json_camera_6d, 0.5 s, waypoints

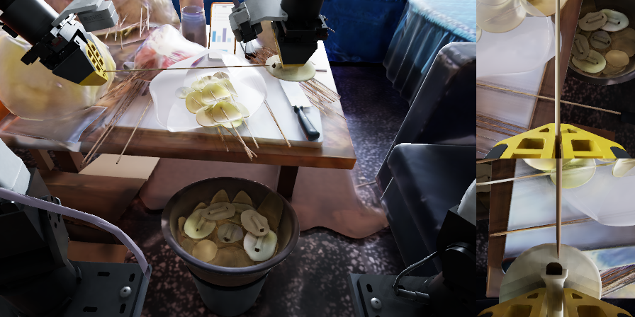R 81 -165 496, -8 55 83, -15 -83 54, 8. L -220 -130 471, 54 55 63, 15 68 -72, 1. Camera 798, 3 -73 -69
{"right": {"position": [0.081, -0.165, 0.496], "rotation": [-0.985, 0.083, -0.153, -0.154, -0.828, 0.539], "gripper": 0.008}, "left": {"position": [-0.220, -0.130, 0.471], "rotation": [0.825, -0.489, -0.284, 0.152, 0.676, -0.721], "gripper": 0.001}}

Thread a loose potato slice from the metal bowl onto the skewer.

{"right": {"position": [0.081, -0.169, 0.493], "rotation": [-0.984, 0.080, -0.157, -0.152, -0.836, 0.527], "gripper": 0.000}, "left": {"position": [-0.219, -0.131, 0.471], "rotation": [0.822, -0.492, -0.288, 0.153, 0.677, -0.720], "gripper": 0.000}}
